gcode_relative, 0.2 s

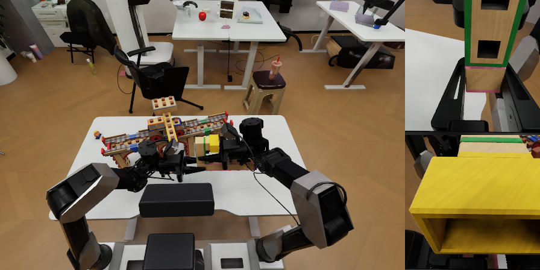R 240 -71 294, 3 99 -16, 98 -6 -21, 31. L 229 -72 244, -4 -100 5, -97 5 25, 31. Camera -86 -54 804, 62 -4 -78, -4 -100 1

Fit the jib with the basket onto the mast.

T1 G91 G1 X0.0 Y0.1 Z-0.3 A0.0 B0.0 C0.0 S0.0
T2 G91 G1 X0.2 Y-0.1 Z0.4 A0.3 B-0.1 C-0.3 S0.0
